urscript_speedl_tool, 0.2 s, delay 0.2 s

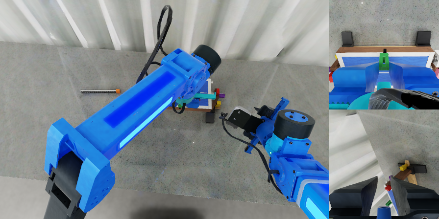R 260 565 221, 3 65 76, -39 71 -58, 23. L 50 578 265, 2 98 21, -100 1 8, 16. Camera 750, 0 92 38, 100 0 0

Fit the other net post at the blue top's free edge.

speedl(in_tool([0.000, 0.000, 0.000, 0.00, 0.00, 0.00]), a=5) # right
rq_move(183) # right
speedl(in_tool([0.004, -0.002, 0.008, 0.01, -0.08, 0.05]), a=5) # left
rq_move(255) # left
